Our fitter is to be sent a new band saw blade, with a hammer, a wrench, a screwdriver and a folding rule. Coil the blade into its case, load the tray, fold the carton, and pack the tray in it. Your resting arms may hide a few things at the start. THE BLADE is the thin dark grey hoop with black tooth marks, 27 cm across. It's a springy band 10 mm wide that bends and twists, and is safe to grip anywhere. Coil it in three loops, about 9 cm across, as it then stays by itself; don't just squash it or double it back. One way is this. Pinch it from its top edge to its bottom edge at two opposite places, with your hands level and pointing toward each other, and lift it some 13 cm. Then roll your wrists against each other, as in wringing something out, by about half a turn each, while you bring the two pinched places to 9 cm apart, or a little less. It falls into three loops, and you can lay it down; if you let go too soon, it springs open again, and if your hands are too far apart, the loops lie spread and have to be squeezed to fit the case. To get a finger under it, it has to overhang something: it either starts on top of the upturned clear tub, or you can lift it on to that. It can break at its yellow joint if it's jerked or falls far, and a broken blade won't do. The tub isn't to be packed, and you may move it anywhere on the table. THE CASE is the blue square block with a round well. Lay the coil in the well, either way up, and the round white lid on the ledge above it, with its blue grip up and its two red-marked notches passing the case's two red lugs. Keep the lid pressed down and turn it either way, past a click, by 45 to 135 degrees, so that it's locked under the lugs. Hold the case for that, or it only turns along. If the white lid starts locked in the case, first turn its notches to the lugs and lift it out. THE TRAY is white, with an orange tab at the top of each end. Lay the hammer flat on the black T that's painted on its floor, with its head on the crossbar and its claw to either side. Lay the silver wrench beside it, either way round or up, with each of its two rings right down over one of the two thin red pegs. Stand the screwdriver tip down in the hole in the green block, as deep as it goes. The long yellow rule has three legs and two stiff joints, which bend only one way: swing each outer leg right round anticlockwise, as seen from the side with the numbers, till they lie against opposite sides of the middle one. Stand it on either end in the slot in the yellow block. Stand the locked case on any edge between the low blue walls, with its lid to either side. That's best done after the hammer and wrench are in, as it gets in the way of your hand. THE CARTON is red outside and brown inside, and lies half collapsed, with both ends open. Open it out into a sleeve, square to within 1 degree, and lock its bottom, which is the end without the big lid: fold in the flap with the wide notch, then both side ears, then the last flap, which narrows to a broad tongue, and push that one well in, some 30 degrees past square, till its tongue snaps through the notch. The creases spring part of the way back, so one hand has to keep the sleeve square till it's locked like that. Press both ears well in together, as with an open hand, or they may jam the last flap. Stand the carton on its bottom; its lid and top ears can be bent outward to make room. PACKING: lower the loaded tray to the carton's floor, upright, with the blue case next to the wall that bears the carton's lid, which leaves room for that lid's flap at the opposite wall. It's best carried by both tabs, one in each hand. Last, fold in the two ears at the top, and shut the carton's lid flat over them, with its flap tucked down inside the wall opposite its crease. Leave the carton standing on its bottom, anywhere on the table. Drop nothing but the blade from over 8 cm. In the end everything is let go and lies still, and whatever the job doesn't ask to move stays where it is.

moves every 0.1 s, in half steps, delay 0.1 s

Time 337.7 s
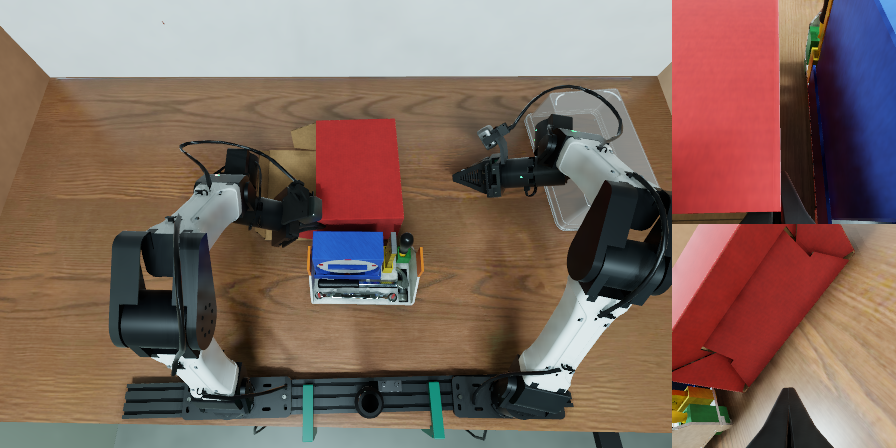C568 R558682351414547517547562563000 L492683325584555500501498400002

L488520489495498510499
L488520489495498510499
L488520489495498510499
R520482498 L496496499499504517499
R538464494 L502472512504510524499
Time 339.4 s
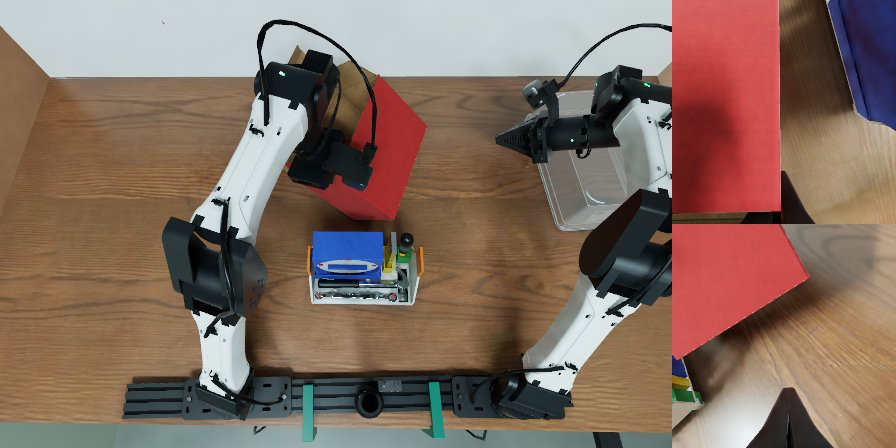C568 R575662362424558529557539573000 L496661339517598498463505407002

R475442544520508483500 L538474525527542537499
R476436542522508484500 L539478523525542536499
R475426538523510488500 L543486522526542535499
R472420537526510489500 L544490517526542535499
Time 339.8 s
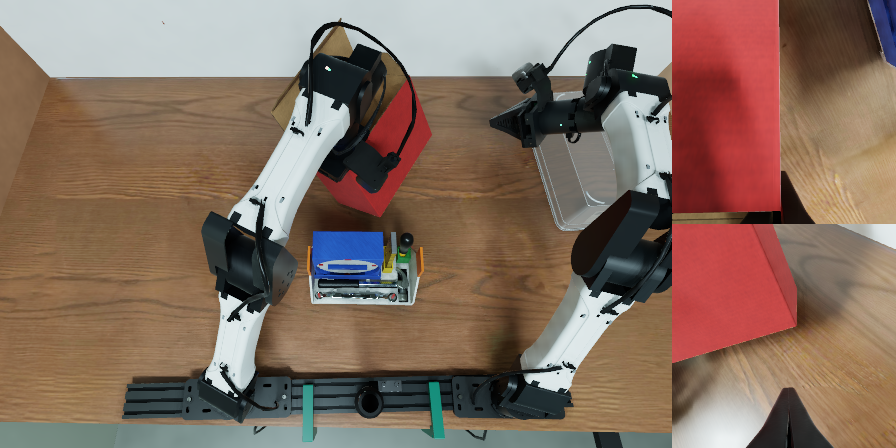C568 R572660371430561537562527574000 L499660345492599511446505416002

R471412533526510489500 L545496515525542538499
R470408531525510492500 L547500516525540536499
R470408531525510494500 L548508511524536534499
R470408531525510494500 L544514505521534533499
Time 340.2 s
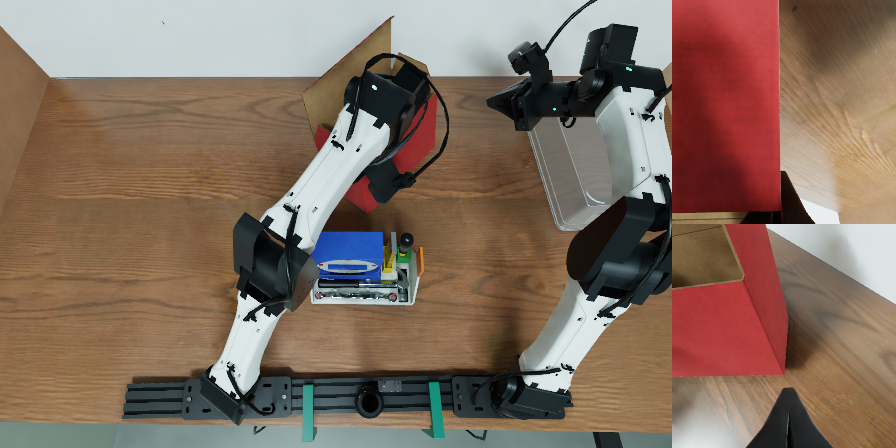C568 R570653378435560546566514574000 L504661349472591529432502427002

R466412526523510494500 L530524494509526522499
R463414523523508494500 L520520489502518512499
R453426511520508496500 L515506487496514501499
R446438503516506497500 L512502479491512497499
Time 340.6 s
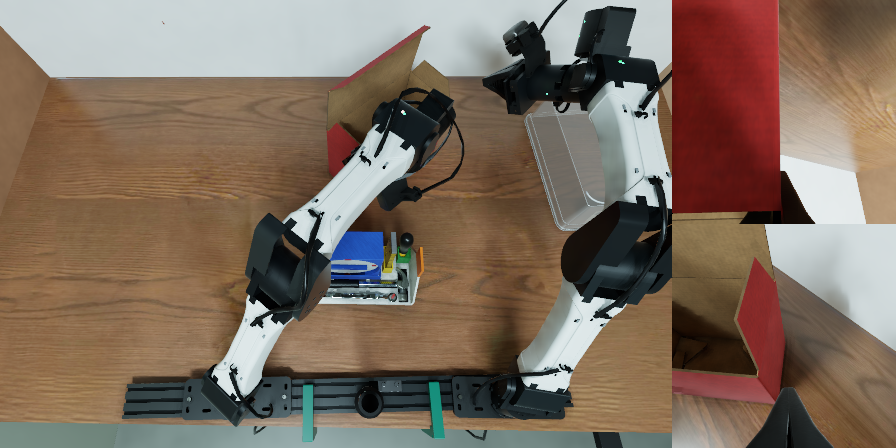C568 R566646384438557554568505573000 L507665351462583541426499433002

R439452493508504499500 L512502479491512497499
R436472483 L512502479491512497499
R436488483 L512502479490512495499
R436492483 L510502480490512495499
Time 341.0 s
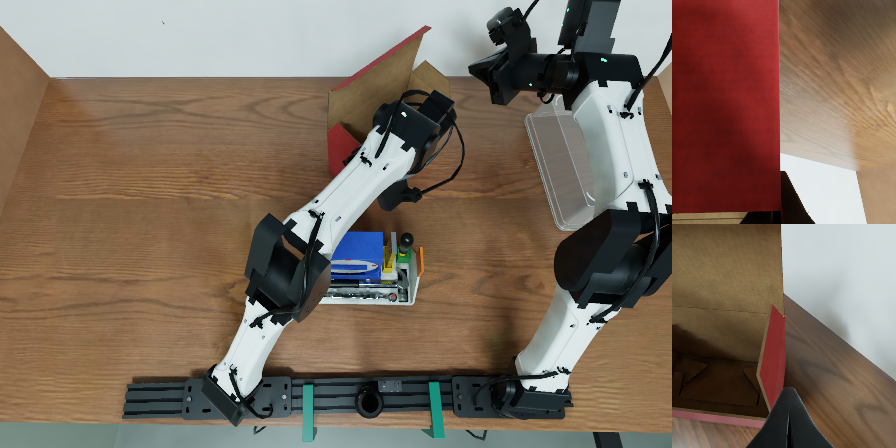C568 R557641385439554558569500573000 L507665351462583542425499433002

R436488483 L512502479488512496499
R436482483 L512502479488512496499
R437480483 L513502481490512495499
R439482482 L515502480490512495499
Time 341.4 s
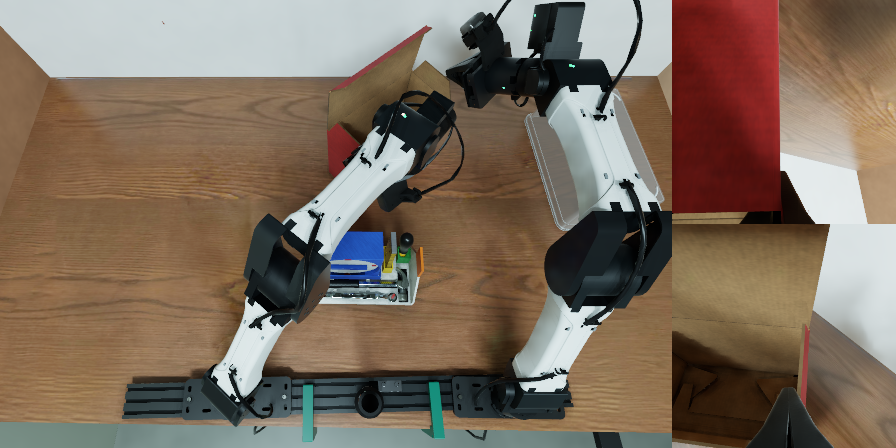C568 R548643385439555557568501573000 L507665351462582542425499434002

R458482482503506501500 L512502479488512496499
R477480482503506501500 L513502481488512496499
R491478484 L513502481488512496499
R493474485 L515502480490512495499
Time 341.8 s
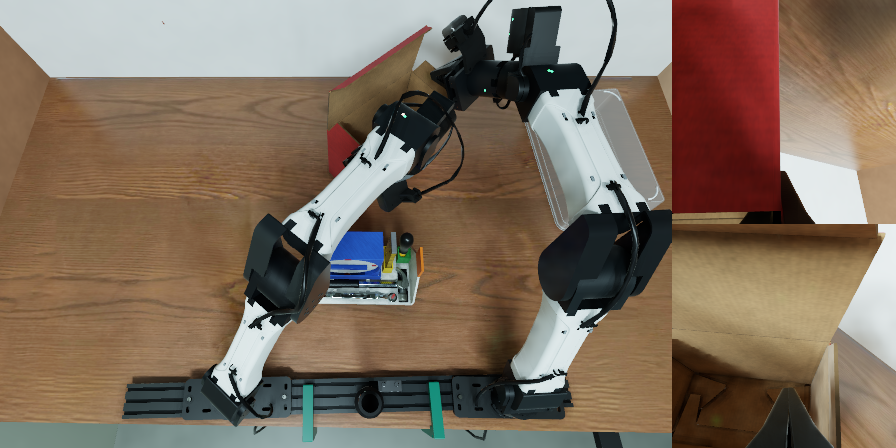C568 R542644385439555557569501572000 L507665351462582542425499434002

R493474485 L515502480490512495499
R492474484 L513502481488512496499
R491474484 L513502481488512496499
R491474484 L513502481488512496499
R491474484 L513502481490512495499
R491474484 L515502480490512495499
R491474484 L513502481488512496499
R491474484 L513502481488512496499
